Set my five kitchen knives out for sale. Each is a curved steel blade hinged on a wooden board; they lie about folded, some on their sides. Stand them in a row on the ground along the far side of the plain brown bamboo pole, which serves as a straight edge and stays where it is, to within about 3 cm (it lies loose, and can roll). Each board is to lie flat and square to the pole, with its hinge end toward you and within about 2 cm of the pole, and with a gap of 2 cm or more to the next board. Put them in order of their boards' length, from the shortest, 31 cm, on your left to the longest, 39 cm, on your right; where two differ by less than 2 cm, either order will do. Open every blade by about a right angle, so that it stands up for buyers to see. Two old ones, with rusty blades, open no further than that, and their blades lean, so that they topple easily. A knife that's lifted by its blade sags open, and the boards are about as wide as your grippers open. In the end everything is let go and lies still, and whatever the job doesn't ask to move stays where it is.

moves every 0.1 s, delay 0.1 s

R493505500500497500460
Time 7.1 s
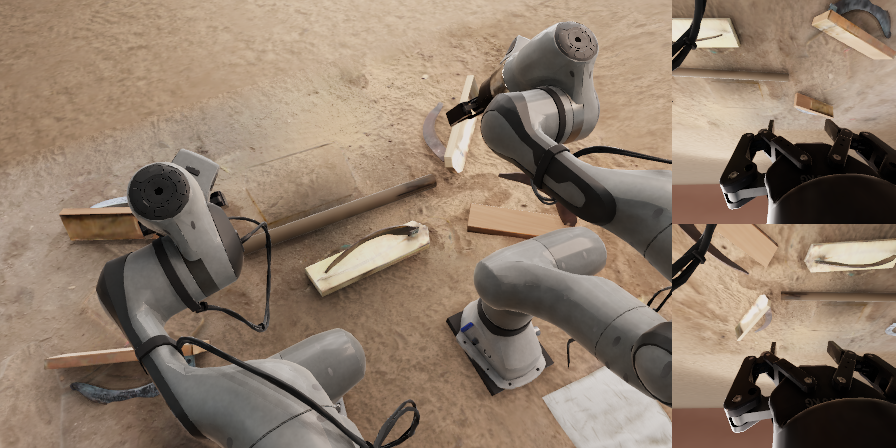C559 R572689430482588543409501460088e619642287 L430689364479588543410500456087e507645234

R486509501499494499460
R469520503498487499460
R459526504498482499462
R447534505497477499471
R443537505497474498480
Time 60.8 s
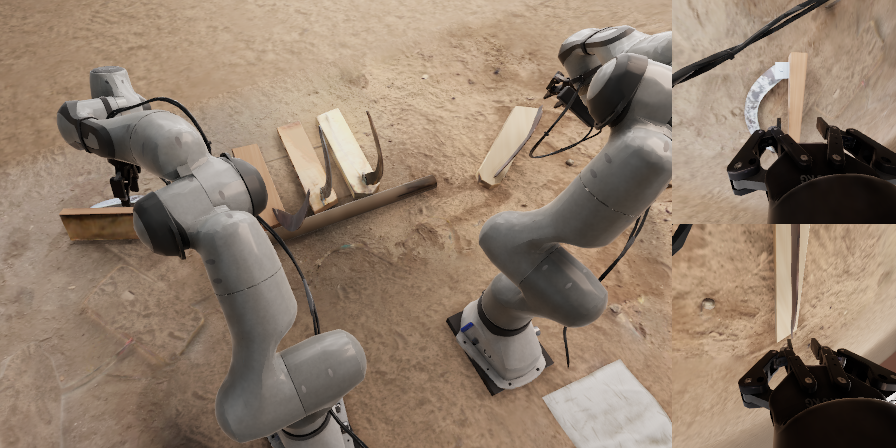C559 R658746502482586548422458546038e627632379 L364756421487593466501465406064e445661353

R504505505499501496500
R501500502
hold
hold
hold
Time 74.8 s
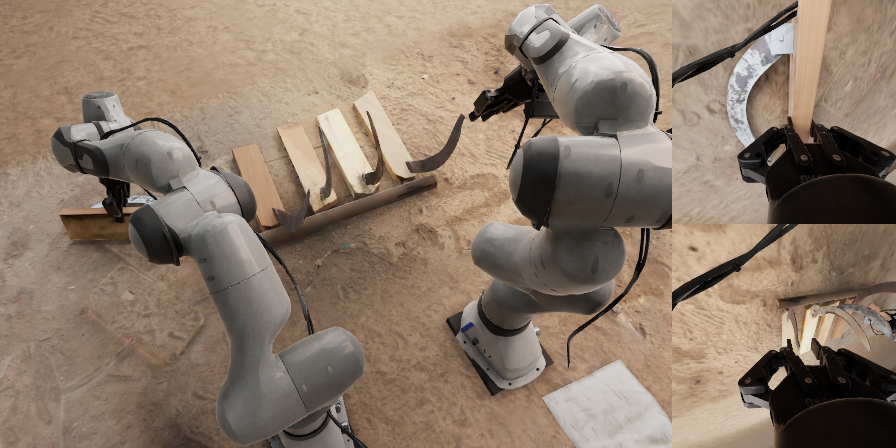C559 R587713452455588515414463465038e583618332 L354770415487592463502463407029e439672355

R501498501 L500500501500500500471
R501498501
R501498501
hold
hold
hold
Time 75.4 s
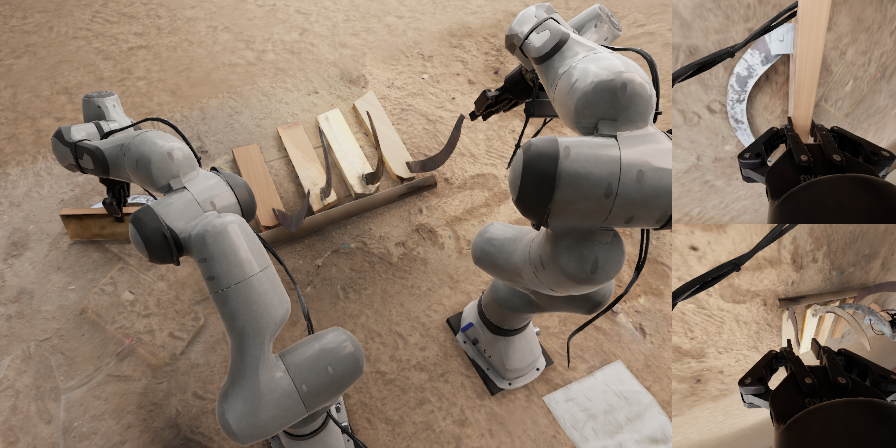C559 R588712452456588515414463465038e583618332 L354770416487592463502463407029e439671354

hold
L500497499503500500490
L500493498505500500490
L501488494513502500490
L501483488517503500490
L502486482521506499490
L503492481522509498490
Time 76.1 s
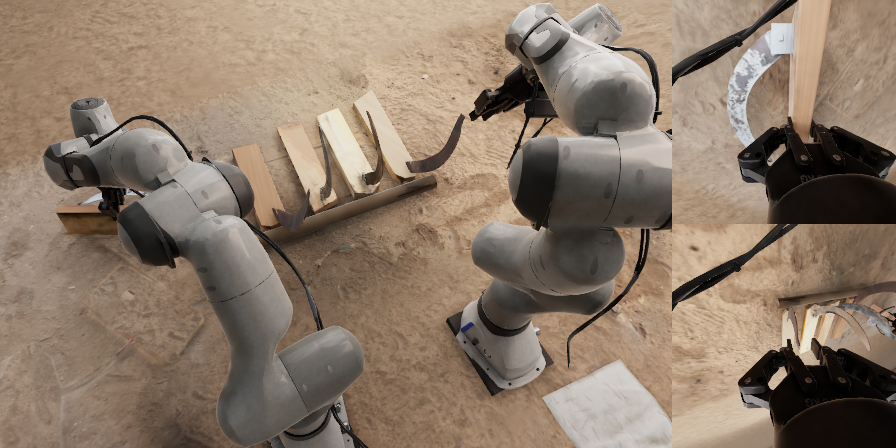C559 R588712452456588515414463465038e583618332 L353766414486597482499482402029e440657347

L502499485524510498490
L502498485524511498490
L500497486523511496490
L500498487523511495490
L498501488524510495490
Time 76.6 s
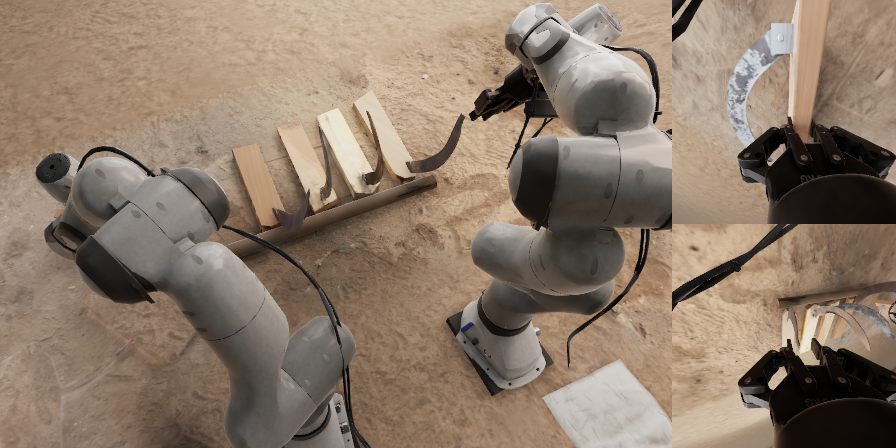C559 R588712452456588515414463465038e583618332 L353766407492596525481523405029e436642327

L497503488524509495490
L498508489524507494490
L496509491525505493490
L496507491521502494520
L496504491516501495520
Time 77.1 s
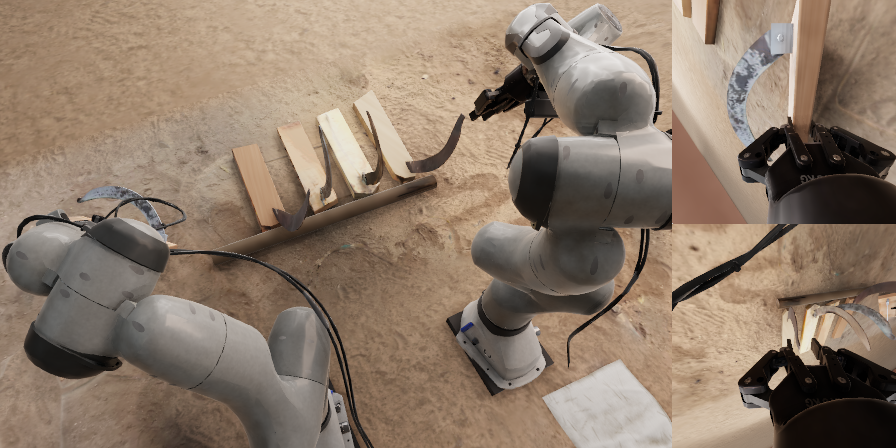C559 R588712452456588515414463465038e583618332 L351771400506578563476562425029e421647307

L499499493508501498520
L500500493503501499513
L500504489499500500500
L500505487497500501500
L499509483495501502500
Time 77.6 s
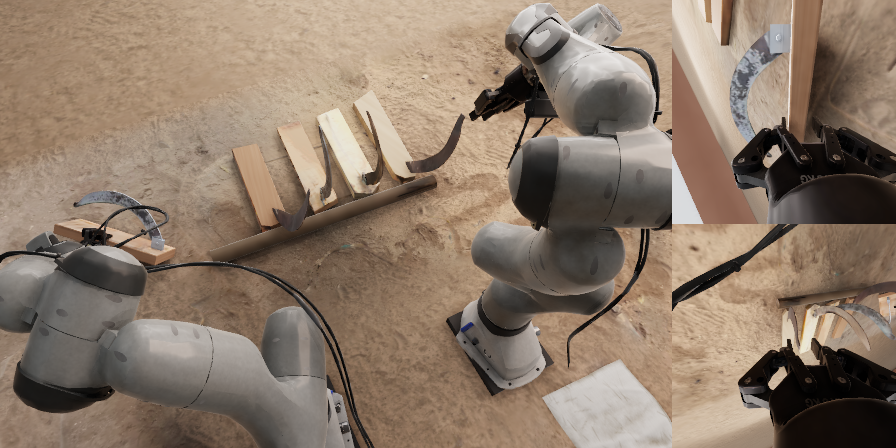C559 R588712452456588515414463464038e583618332 L349771395508571570478570432049e416651299

L499510483495501501500
L499512485495500501500
L499513486495501501500
L500510492496501501500
L500507495
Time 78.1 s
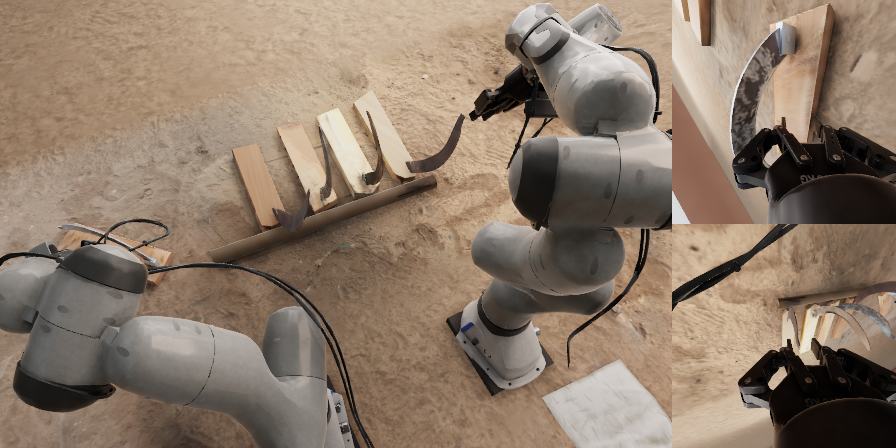C559 R588712452456588515414463464038e583618332 L347777388507576565475564427049e416650299

L501499493
L501493488
L500477486497501501500
L499466486495501501500
L495452493489500503489
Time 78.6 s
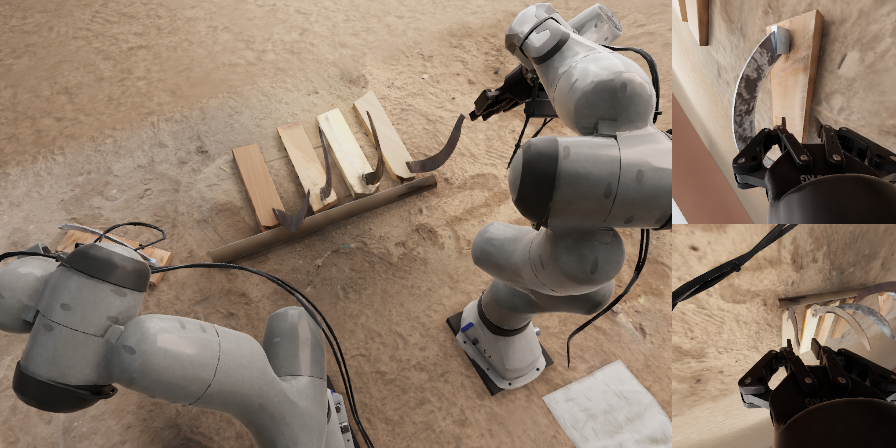C559 R588712452456588515414463464038e583618332 L345771383505578563474562426049e420647299

L492446499485500505489
L486443513481500506492
L482446520478500507500
L472469527476499507500
L468486532477499508500
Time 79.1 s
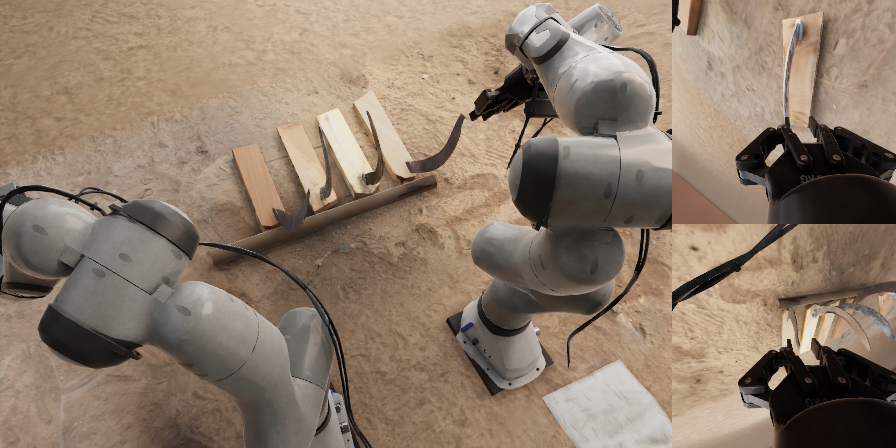C559 R588712452456588515414463464038e583618332 L337742389495593537469534411038e433636310

L465510533480499507500
L466519531482499506500
L475519520487500504500
L483513513491499503500
L493505500496499501500
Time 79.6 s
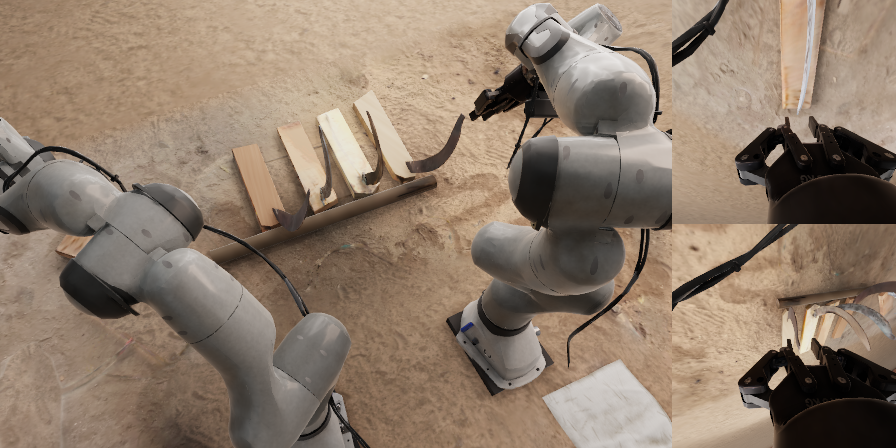C559 R588712452456588515414463464038e583618332 L323747406484598509467503406038e426653329

L498500497
L501499497
L502500497
L502501497
L502501498
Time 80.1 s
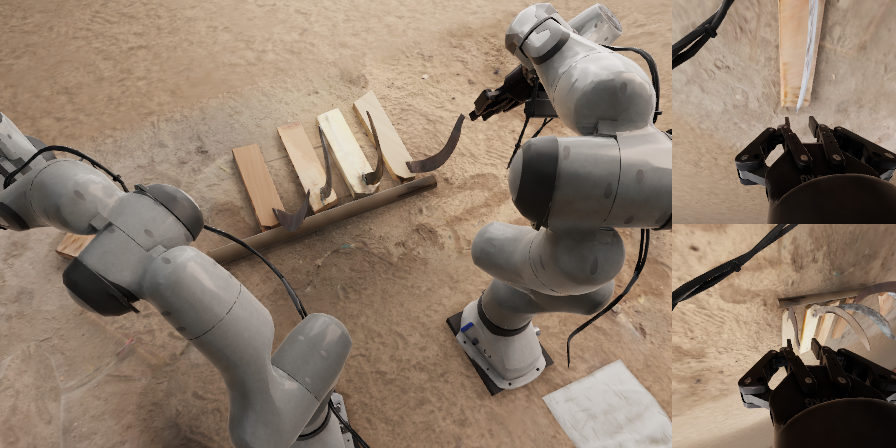C559 R588712452456588515414463464038e583618332 L322748406484598506468501405038e425655331

hold
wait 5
L502506497
L503511495
L503523494
L502530495
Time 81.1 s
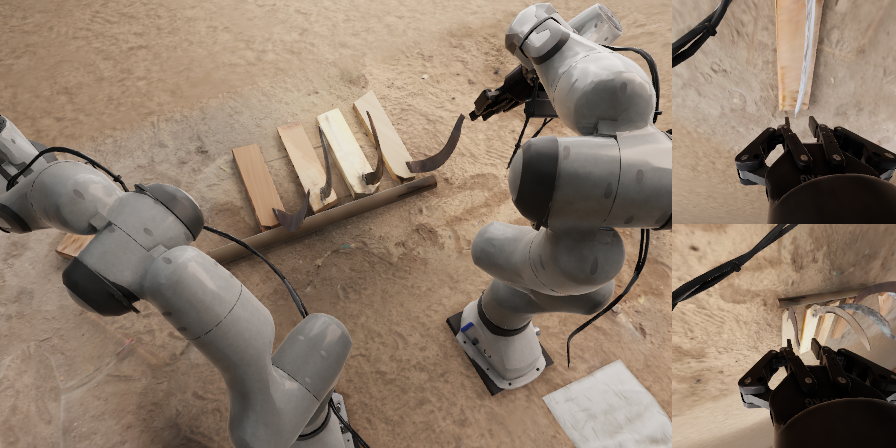C559 R588712452456588515414463464038e583618332 L323751404484599506468500405038e425655331

L499531498
L496526502
L496514502500500500462
L497508502500500500462
L498502501500500501465
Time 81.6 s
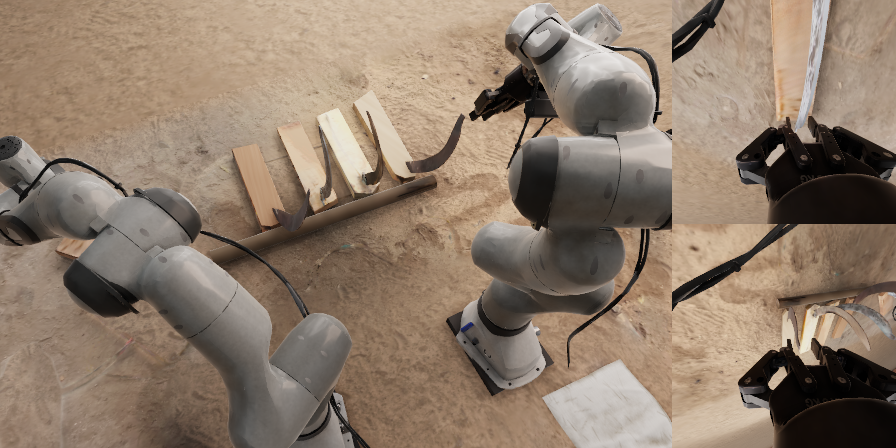C559 R588712452456588515414463464038e583618332 L323763403484599506468500405030e423659332

L499501501500500501475
L499501501500500500485
L499501500500500500495
hold
hold
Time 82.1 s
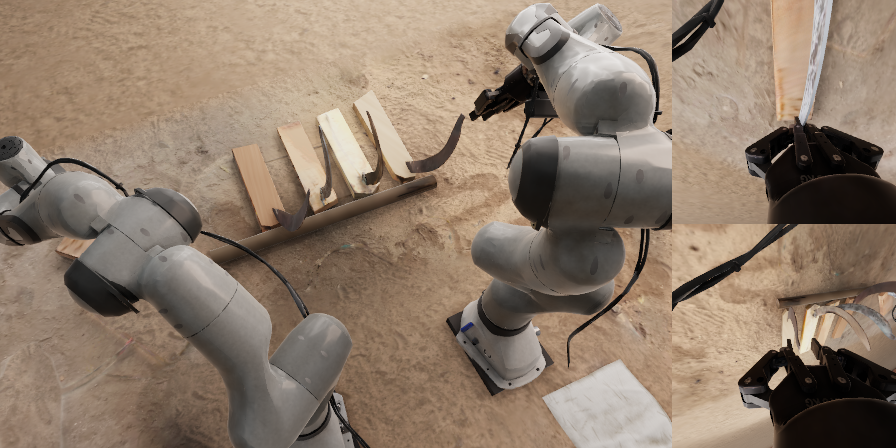C559 R588712452456588515414463464038e583618332 L323764404484598506468500405004e424659332

hold
L500497499
L502493499
L505483498500500502496
L509475497
L516463496501500503496
L520459494501500503496
L528454491502500505496
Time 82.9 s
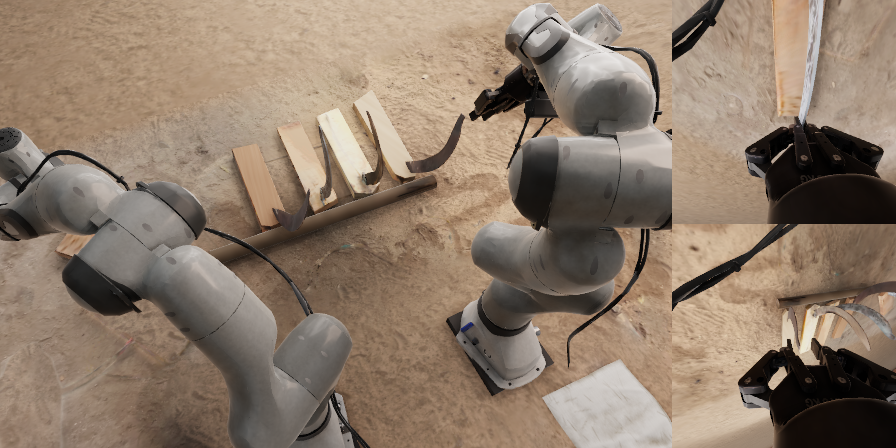C559 R588712452456588515414463464038e583618332 L326753402481598507468500405004e429650329

L534452489502500505496
L541454487502500505496
L544457485501500505496
L545461485501500505496
L544461485501500505496
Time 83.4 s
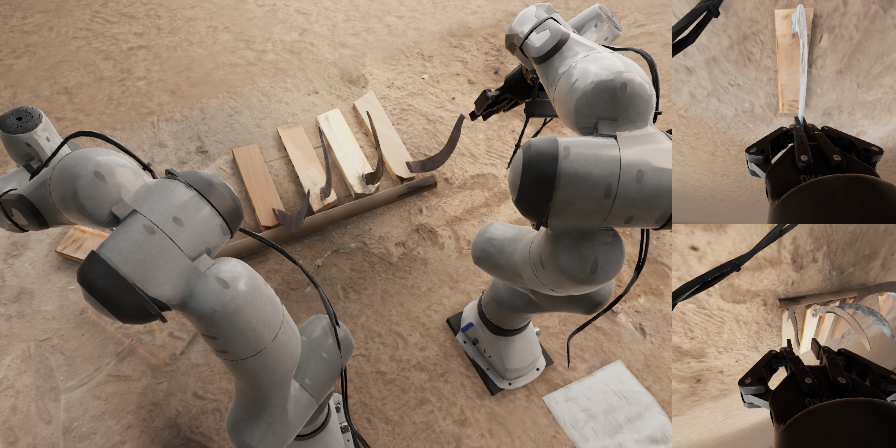C559 R588712452456588515414463464038e583618332 L345730396473596510468500405004e448630318

L532455489501500504496
L521450492501500503496
L501446499
L489445504
L479444511
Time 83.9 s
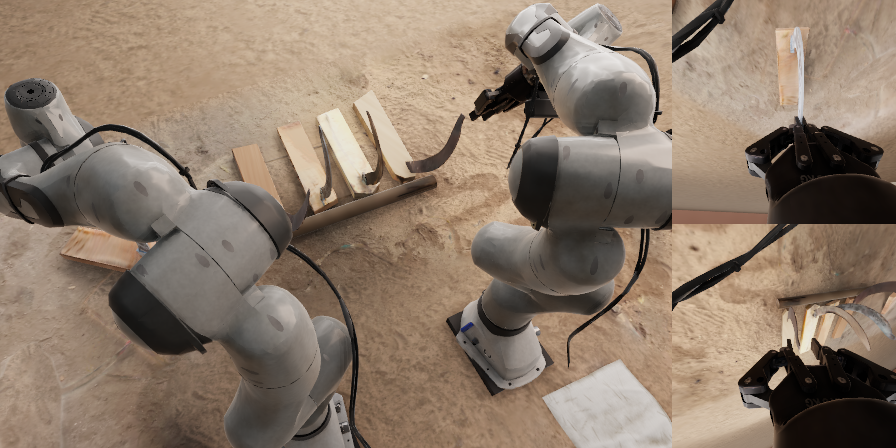C559 R588712452456588515414463464038e583618332 L355706392468594511468500405004e463621307

L478446514501501500496
L490450520501505500496
L501453524500508500496
L522463531500512499496
L533470537501515499496
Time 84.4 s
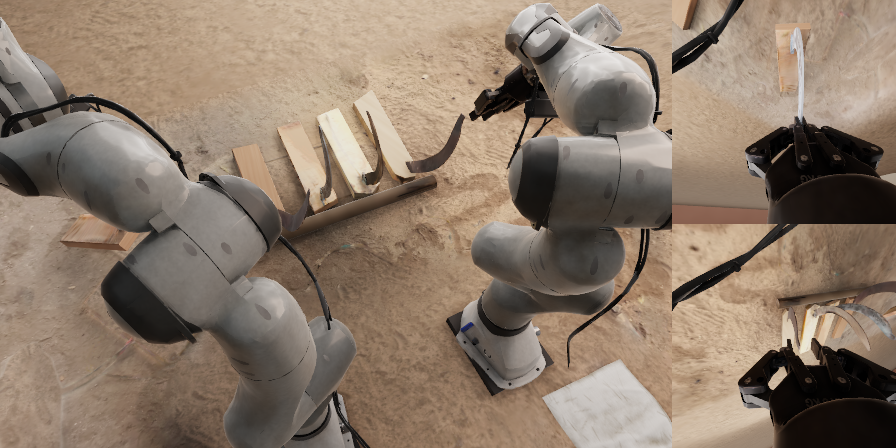C559 R588712452456588515414463464038e583618332 L350682401468594513460499408004e460622310

L543483541501517500496
L546489541501518500496
L548494542500517500496
L548496542501517500496
L547496542501518500496
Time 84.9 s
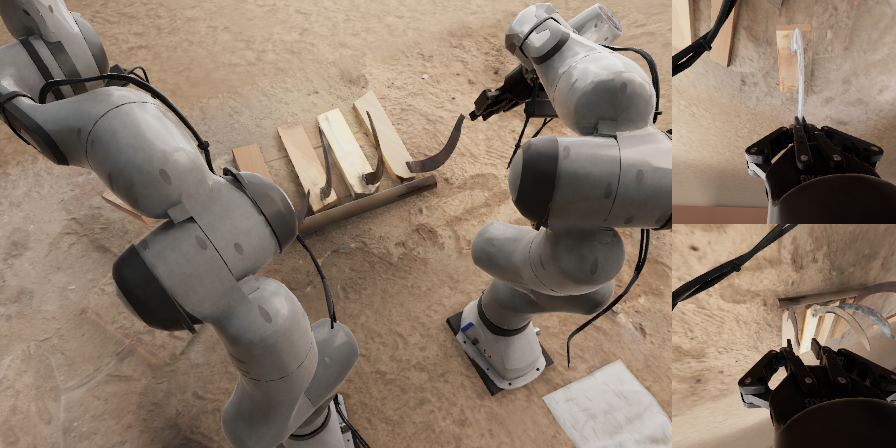C559 R588712452456588515414463464038e583618332 L373676422475594522433500426004e463622313

L547495543501518500496
L546497543501517500496
L547498544501517500496
L541500538501516500496
L534500533501514500496
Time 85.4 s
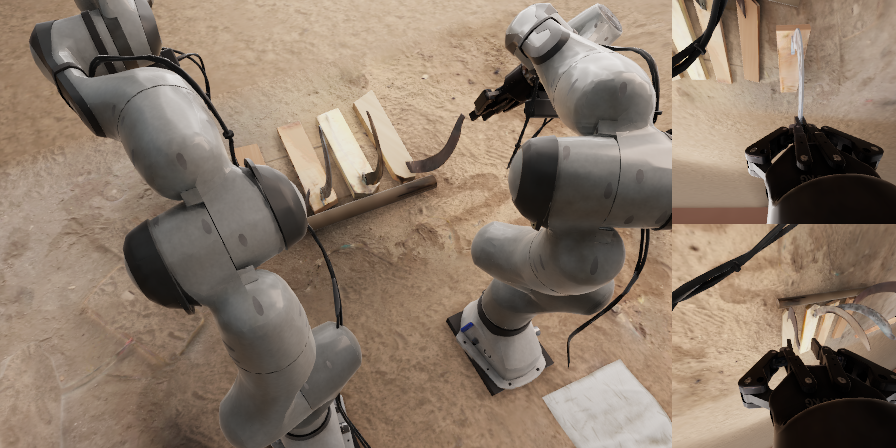C559 R588712452456588515414463464038e583618332 L398677444484594530413500451004e465623318

L523499522501509500496
L517498515501506500496
L507496506
L502495502
L500495501
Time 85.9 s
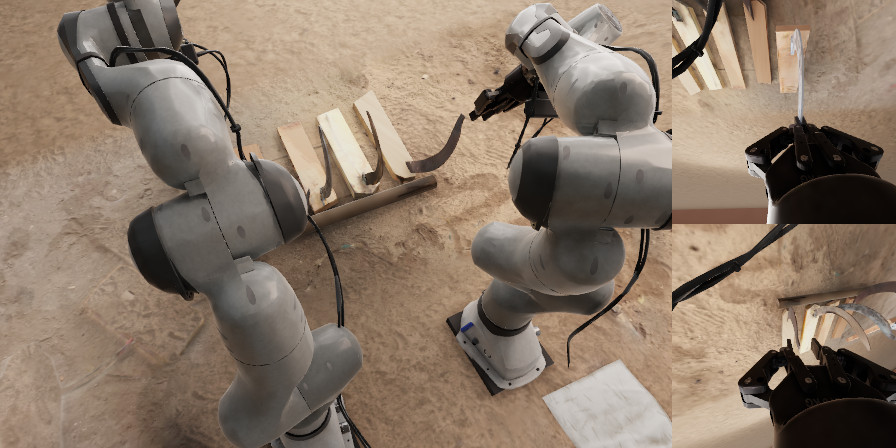C559 R588712452456588515414463464038e583618332 L407679453487594532407500463004e464625322

L501495502
L502495502
L502495502
L502497501
hold
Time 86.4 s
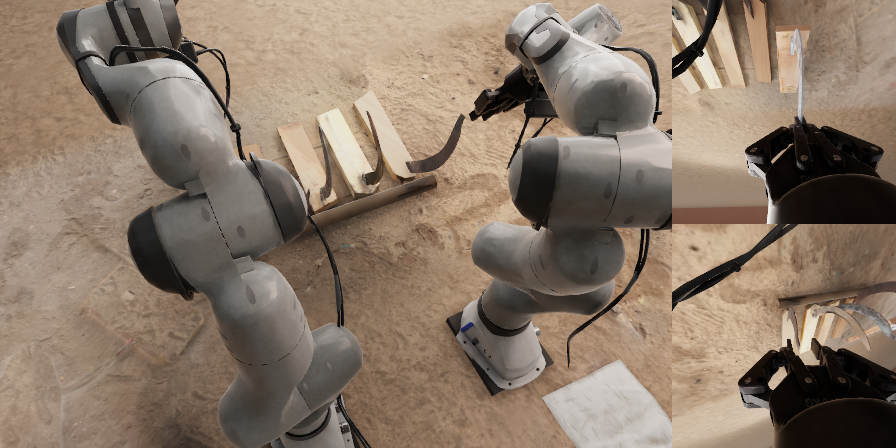C559 R588712452456588515414463464038e583618332 L407678453487594532407500463004e464625322

hold
hold
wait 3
L500504501
L499509502
L499519504
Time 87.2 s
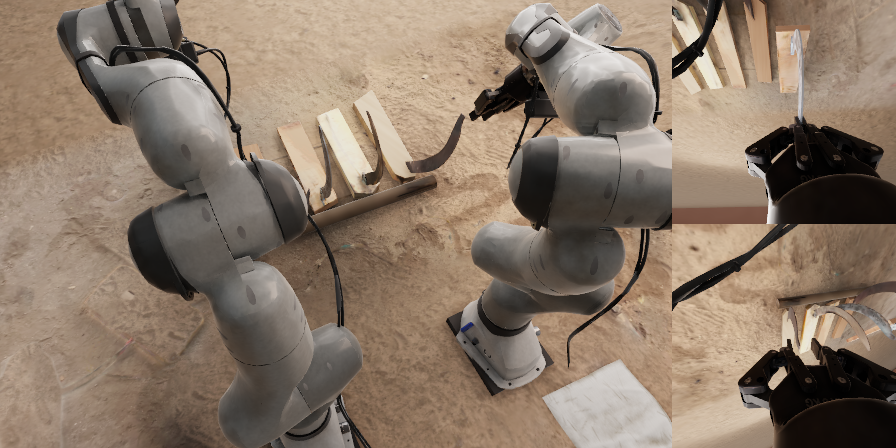C559 R588712452456588515414463464038e583618332 L407678453488594532407500463004e464625322

L498525506
L503526495500501500496
L507523483
L514518464
L518518453499500500496
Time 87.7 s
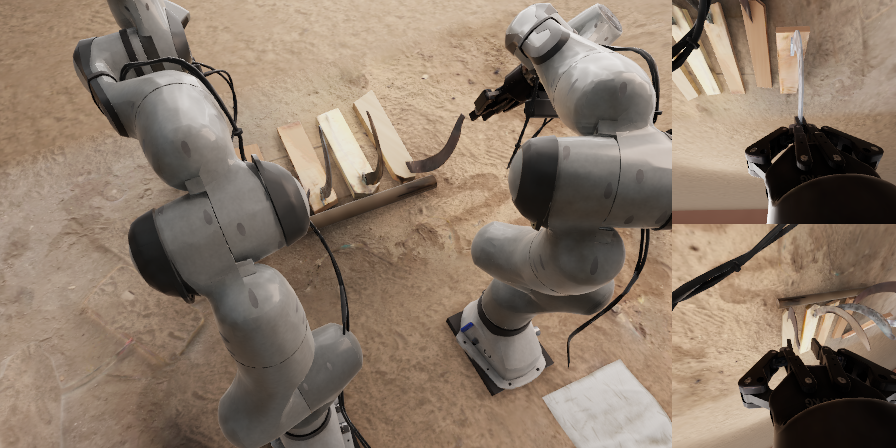C559 R588712452456588515414463464038e583618332 L409690450488594532407501464004e466624319

L520521449
L519524452
L517527455
L517528455499500500496
L516527460
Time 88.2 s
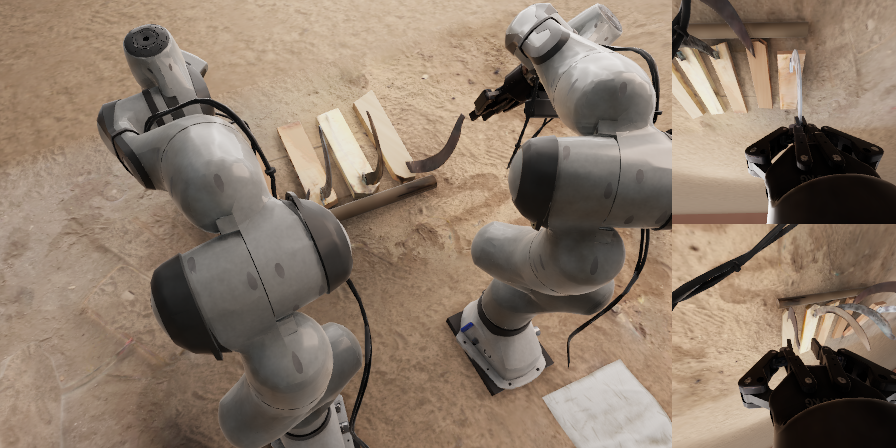C559 R588712452456588515414463464038e583618332 L418702425488595530407500464004e479617301

L515525464
L512522470
L510520474499500500496
L508516480
L507513483
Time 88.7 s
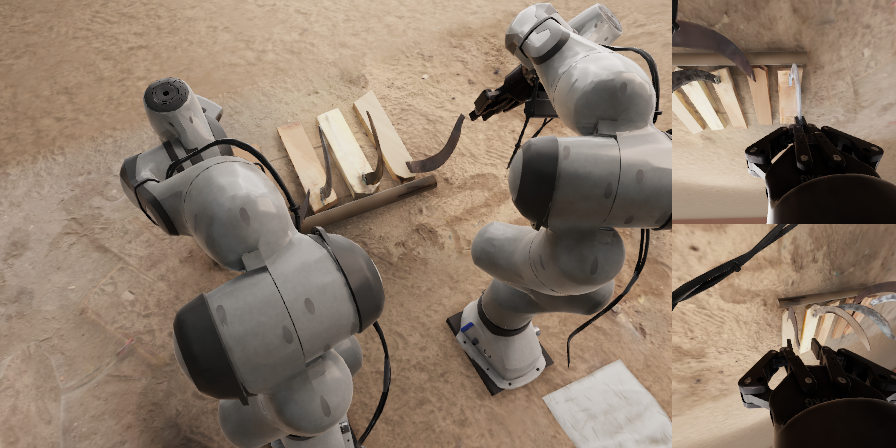C559 R588712452456588515414463464038e583618332 L425713409488595529407500463004e486617290

L505511486
L505510488
L503507493
L503505495
L501502498
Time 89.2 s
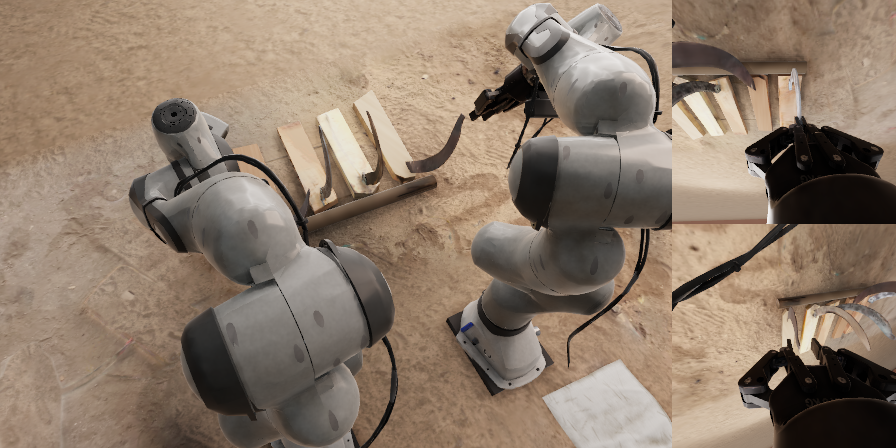C559 R588712452456588515414463464038e583618332 L427718403488595529407500463004e488617287

hold
hold
hold
L502502496
L504504492
L508505482
